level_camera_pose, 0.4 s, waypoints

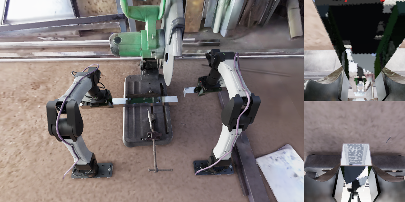R 275 750 499, 0 100 -1, 8 -1 -100, 39. L -226 824 460, 14 99 1, -7 0 100, 39. Camera 910, 1 86 50, 100 -1 0
R569687375500600499508499400039 L444706365514599501493500600039

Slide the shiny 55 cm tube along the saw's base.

R560689374501600499506499400000 L456704367513599501491501600000
